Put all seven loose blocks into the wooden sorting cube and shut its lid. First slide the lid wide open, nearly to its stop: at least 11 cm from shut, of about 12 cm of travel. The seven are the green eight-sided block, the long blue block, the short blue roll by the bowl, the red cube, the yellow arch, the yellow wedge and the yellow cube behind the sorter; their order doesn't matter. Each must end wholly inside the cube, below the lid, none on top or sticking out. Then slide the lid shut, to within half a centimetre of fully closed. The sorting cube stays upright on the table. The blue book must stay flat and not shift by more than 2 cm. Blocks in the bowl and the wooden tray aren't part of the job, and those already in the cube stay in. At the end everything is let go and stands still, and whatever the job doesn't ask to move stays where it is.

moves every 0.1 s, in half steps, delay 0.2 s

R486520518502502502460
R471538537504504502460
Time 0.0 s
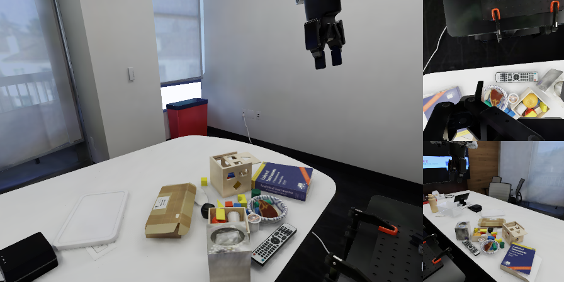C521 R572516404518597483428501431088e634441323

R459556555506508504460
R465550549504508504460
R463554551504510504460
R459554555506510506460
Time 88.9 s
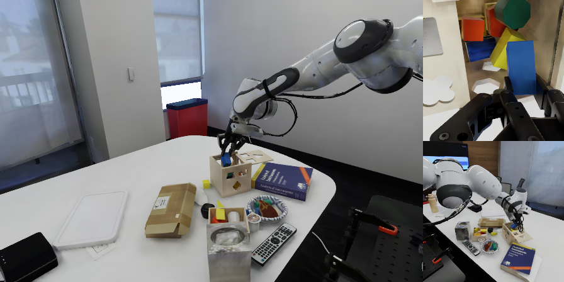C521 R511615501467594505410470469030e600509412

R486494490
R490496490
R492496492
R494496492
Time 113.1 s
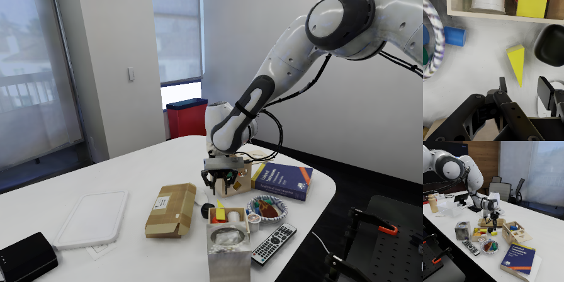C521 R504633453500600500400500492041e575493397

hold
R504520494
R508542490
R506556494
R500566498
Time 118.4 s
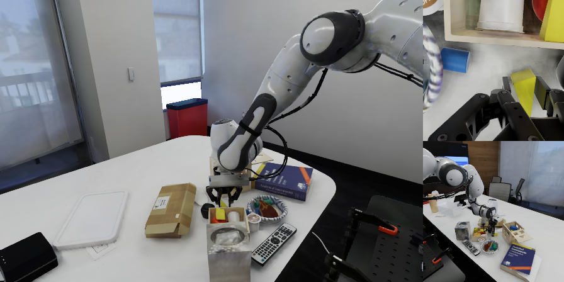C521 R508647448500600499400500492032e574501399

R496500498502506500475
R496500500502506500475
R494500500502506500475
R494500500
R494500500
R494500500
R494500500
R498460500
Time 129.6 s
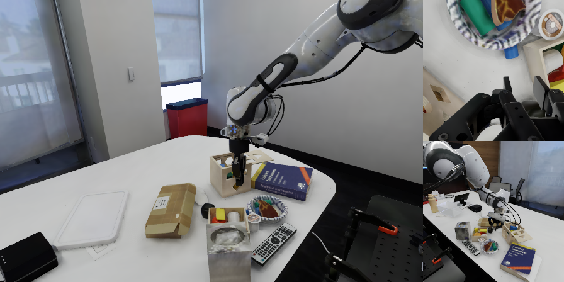C521 R523623450501597474471476407032e595488404

R496520490500476508500
R496518492500476508500
R494516494500480506500
R494516494500482506500
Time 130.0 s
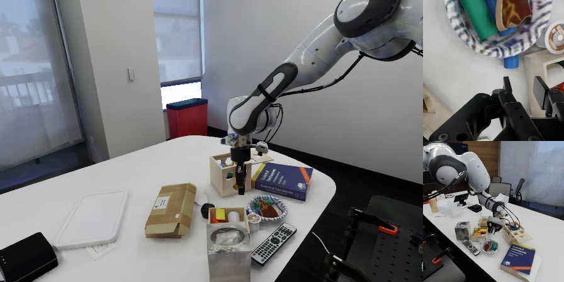C521 R525630448502596473482473405032e595492406

R494514496500484506500
R494512496500484506500
R494512496500484506500
R492510498500486506500
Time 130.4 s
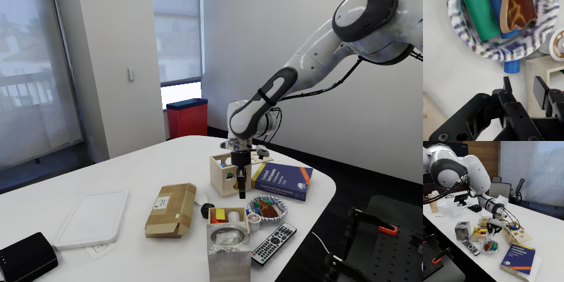C521 R525633447503596472488472405032e595494407

R492504498500488506500
R492498500502490504500
R492494500502492504500e502496500
R492492500502492504500
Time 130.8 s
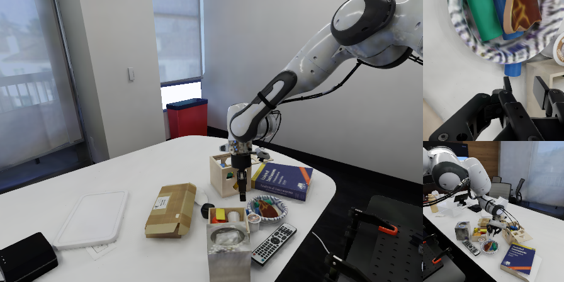C521 R525635446503596471492471404032e595496407

R492492500502494504500
R492492500502494504500
R492492500502494504500
R492492500502494504500
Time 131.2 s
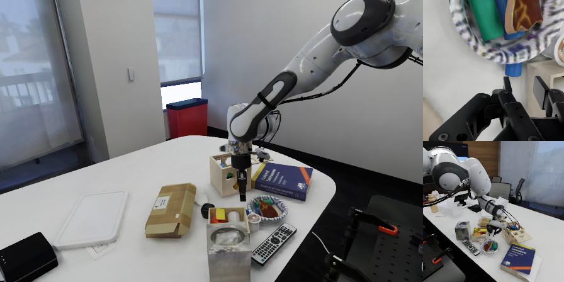C521 R525635446503596471493472404032e595496407

R492492498502494504500
R492492498502494504500
R494492498
R494492496
R494492496
R494492496
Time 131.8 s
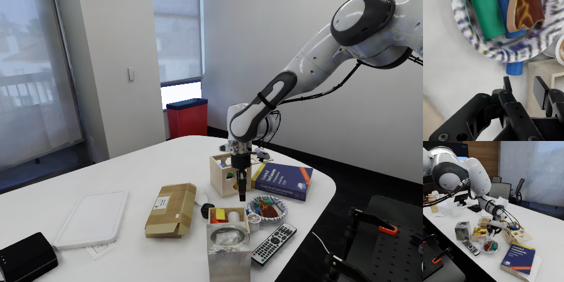C521 R525635447503596472494472404032e595496407

R494492496
R494492496
R496492496
R500494498
R504496498
R506496498
R506496498
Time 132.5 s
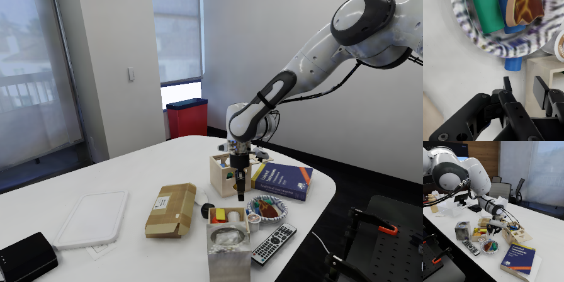C521 R524635446502596472496472404032e595496407

R506496498
R506496498
R506498498
R506496498
R510516496
R512534492498500502500
R514548490
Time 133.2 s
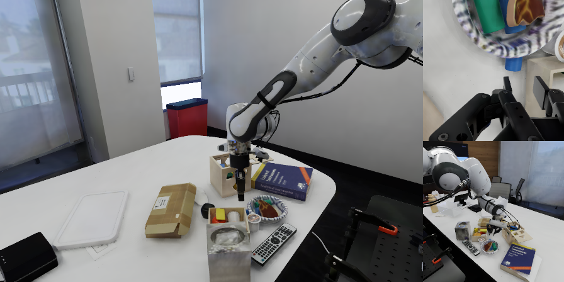C521 R524635446502596472496472404032e595496407

R514556490
R510550494
R506544494
R504538496
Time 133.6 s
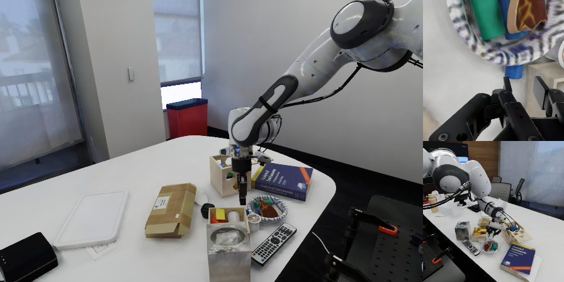C521 R525639445501596471497471404032e595498408

R504532500
R504530502
R504530502
R504532502
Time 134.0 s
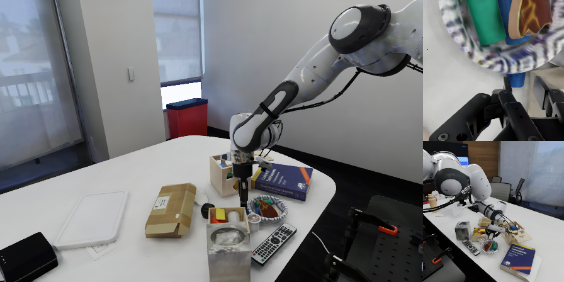C521 R526644443501596471497471404032e595501409

R504532502
R502528502
R500522504
R500518506
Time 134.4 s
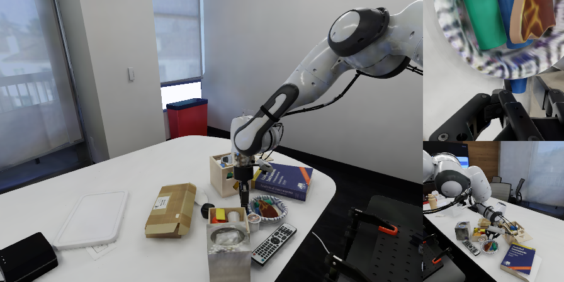C521 R527646442501596471497471404032e595502409

R500514508
R500514508
R498512508
R498510506
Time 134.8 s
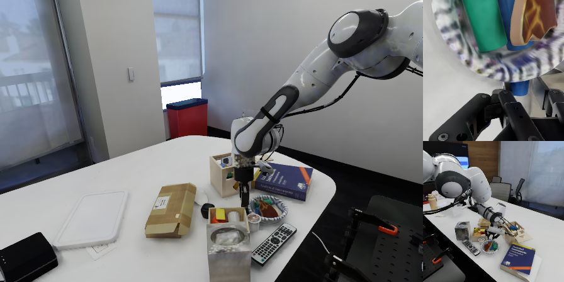C521 R527647442501596471497471404032e595503409

R498506504
R498504502
hold
hold
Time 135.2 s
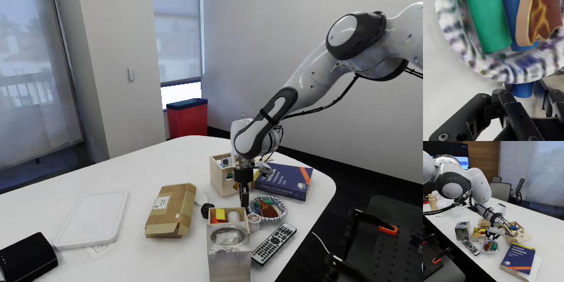C521 R527648443501596471497471404032e595504409

R500502502500500500468
R500500502500500500468
R500500502500500500471
R500500502500500500475
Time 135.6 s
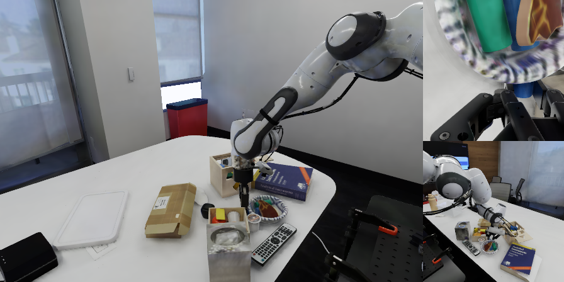C521 R527648443501596471497471404026e595504409

R500502502500500500475
R500502500500500500475
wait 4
R496500508
R494500514
R492500520
R492498522
R492498522
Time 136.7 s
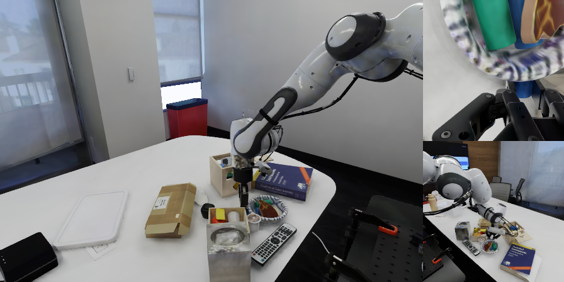C521 R526648444501596472497472404025e594504409

R494498522
R498482516496504496490
R502468508496510496490
R502438506496520496490
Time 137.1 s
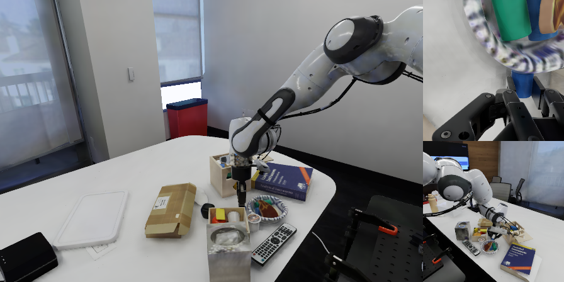C521 R524648448500596473497473404025e594506410

R502410504496532496490
R502378506496544496490
R506356504494550496490
R512356502494554496490
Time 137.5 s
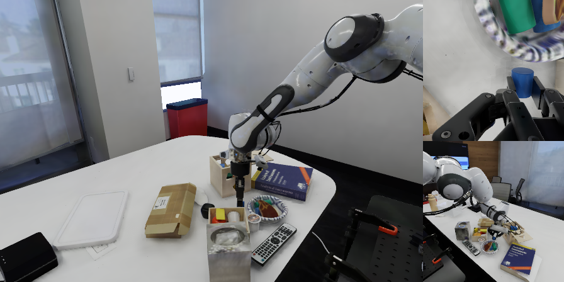C521 R523644452497597475488475404025e594503409

R516364500494556496490
R518384502494558494490
R516400506494558494490
R512418512494558496490
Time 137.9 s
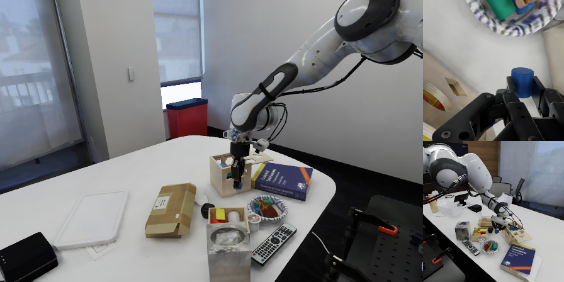C521 R521626459491597479464477409025e597493407

R510430520494560496490
R507444528494560496490
R505452538496560496490
R499458548498560498490
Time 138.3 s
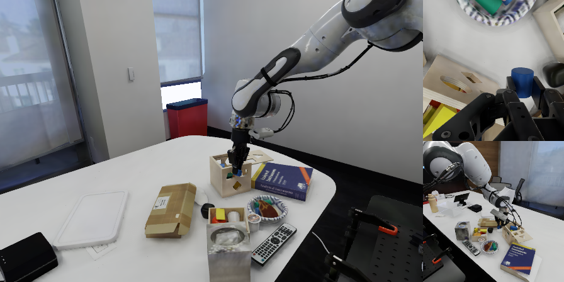C521 R521615464486597482441477423024e598486404

R493462552500560498490
R489466554500560498490e474492487
R489466554500560498490
R487474560500560498490
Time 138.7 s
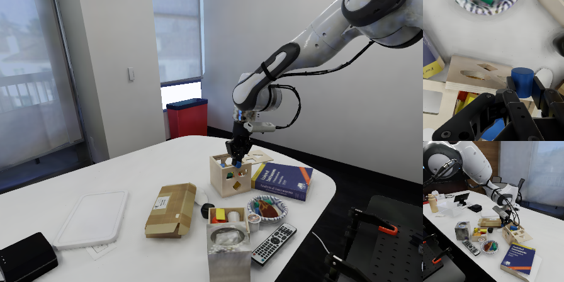C521 R521611473483598487421478442024e597485403

R485480564500560498490
R484502570498558500490
R482522572498552500490
R480538568498546502490
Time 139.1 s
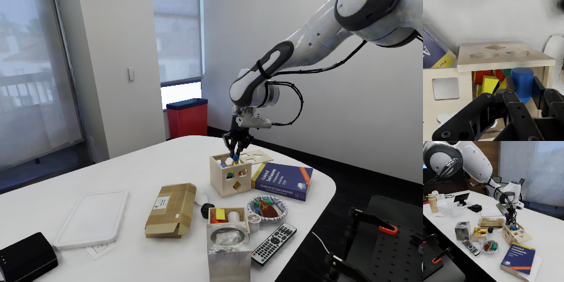C521 R520607483482598494408481466024e593486403

R481544558496538502490
R483540548496532504490
R485532540496528504490
R487524534496524504490
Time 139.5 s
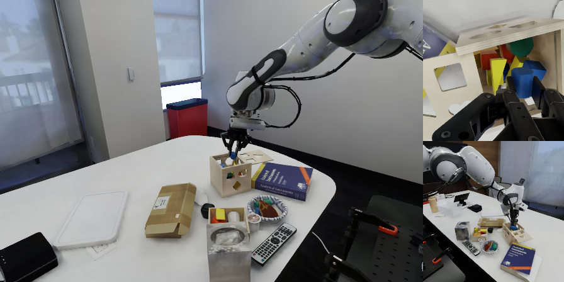C521 R518611492482598500403482484025e590493404

R489518526496520502490
R490514520494518502490
R492514516494516502490
R494512514494516502490
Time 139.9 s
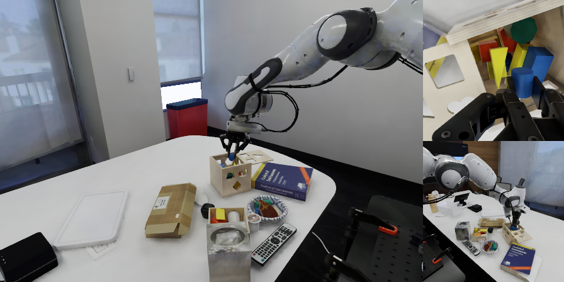C521 R517615497482598502402482492025e587500406

R496514512492516502490
R498510508492514502490
R500506502492512502490
R500504496490510502490
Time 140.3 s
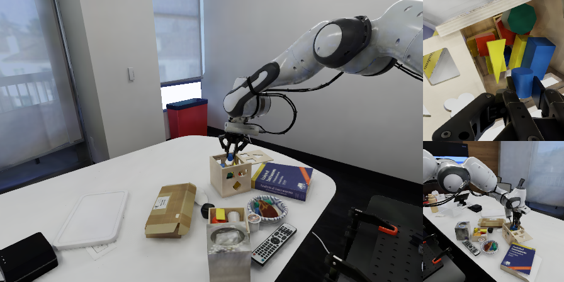C521 R516617501481598504402482497025e586504406

R500500492490508502490
R502500490490506500490
R502500490490506500490
R502500488490506500490
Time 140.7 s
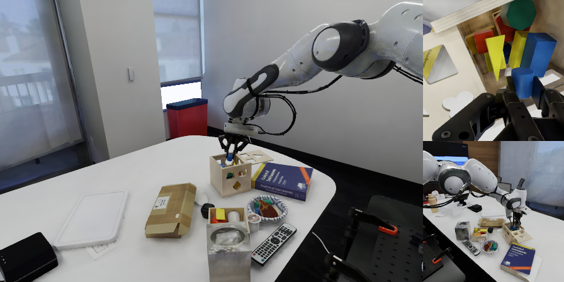C521 R516618502481598505402481498025e586505406

R502500490490506500490
R504500490490506500490
R504500490490506500490
R504500490492508500490
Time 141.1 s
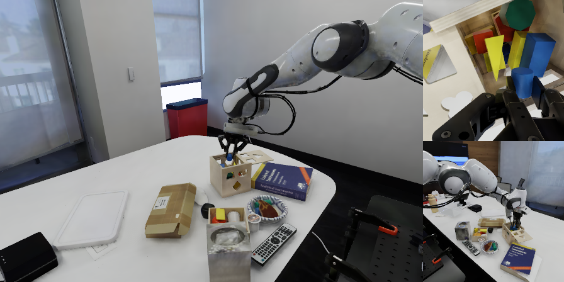C521 R515618502481598505402481498025e586506406

R504500488492506500490
R504500488492506502490
R504500488492506502490
R504500490492508502490
R504500490492508502490
R504500490492506502490
R504500490492506502490
R504500490492506502490
R504500490492506502490
R504500490492506502490
R506500490492506500490
R506500492494504500490
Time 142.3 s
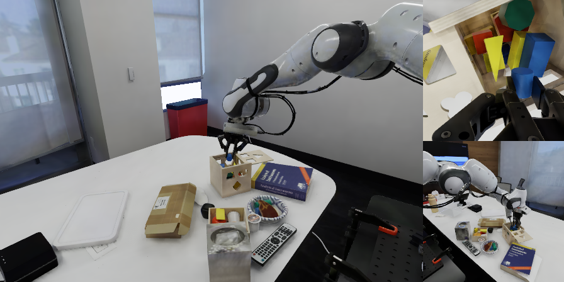C521 R515618502481598504402481499024e586506406

R504498494
R502498496
R502498496
R496514494496500500490
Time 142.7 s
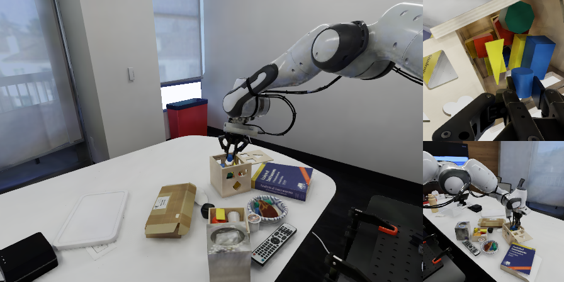C521 R516618501481598503402481501024e585506406

R490532492496496500490
R490538494
R490538498
R492532500
R494526504
R496516504
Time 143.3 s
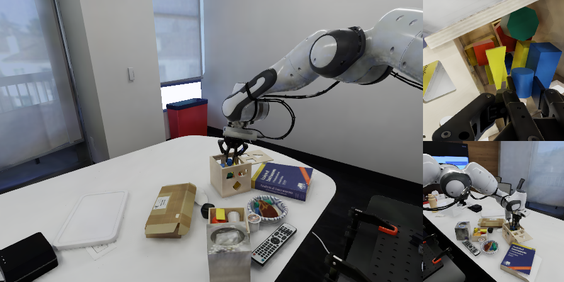C521 R515623499481598501402481501024e585509407

R496506504
R496502502502496500514
R496498502502496500507
R496498502502496500507
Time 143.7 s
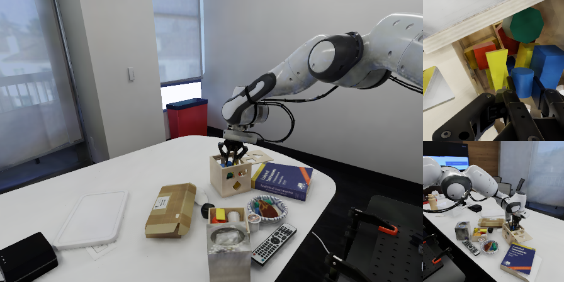C521 R515626499481598501402481501024e584512407

R498498504
R498498504
hold
hold
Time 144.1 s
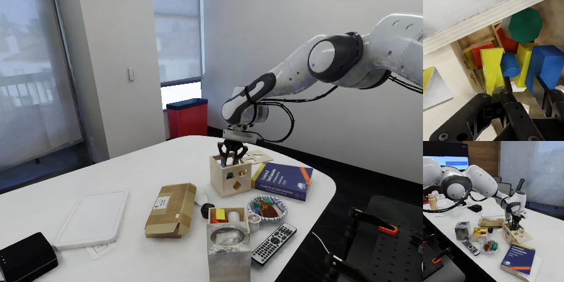C521 R515626499481598501402481501031e584512407

hold
hold
hold
R510462494502496498500
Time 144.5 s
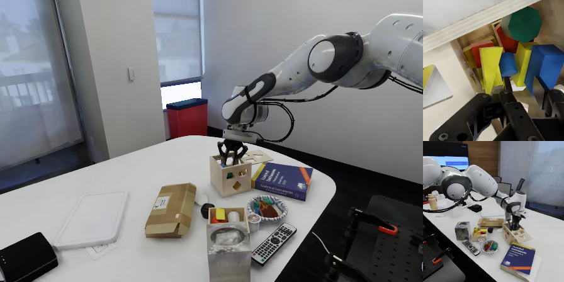C521 R515625499481598501402481500031e584511407

R520424488502494498500
R546400491502488494468
R572388492502484490468
R598412496502480488473
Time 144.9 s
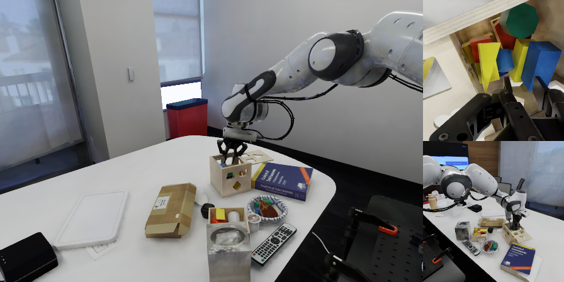C521 R514621500481598502402481497029e585509407

R614442499500478486483
R616468501500478484493
R614490501500480484500
R608498502500480486500
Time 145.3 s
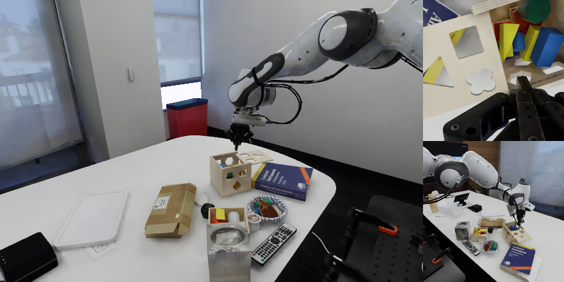C521 R525609505484599504402484488000e590499406

R606502504502480486500
R578498498500484490500
R578498500500484490500
R580498502502484490500
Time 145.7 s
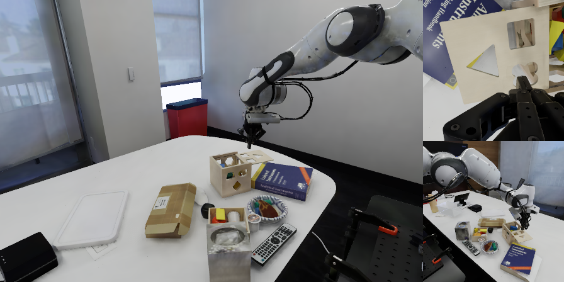C521 R540610509489599504403490479000e595497408

R586500506502482488500
R574498502502486490500
R566500499502488492500
R554502497502488492500
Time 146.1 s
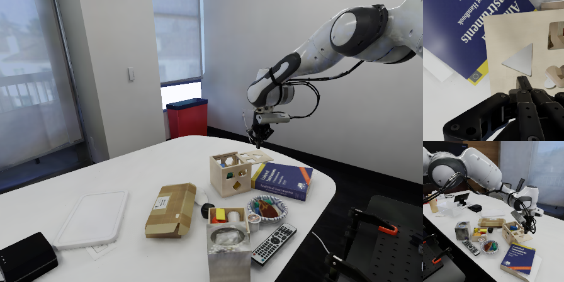C521 R550611512493600505404494471000e598497409

R548504497502490494500
R542504497502490494500
R538504499502492496500
R532504499502494496500
